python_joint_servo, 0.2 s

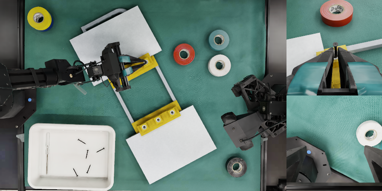R joints -1 -32 36 0 81 -35, 1 -267 220, -1 6 -100, 83 56 2, 70. L joints 15 19 47 1 -45 0, 126 12 69, 24 -90 -37, -97 -26 0, 4. Camera 33 20 884, -2 -2 -100, 2 -100 2
right.servo_j([-0.018, -0.554, 0.628, 0.007, 1.421, -0.616])
right.gripper.move(0.070)
left.servo_j([0.267, 0.336, 0.818, 0.012, -0.780, -0.007])
left.gripper.move(0.004)

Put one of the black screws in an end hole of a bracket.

left.servo_j([0.268, 0.341, 0.809, 0.009, -0.773, -0.010])
left.gripper.move(0.000)
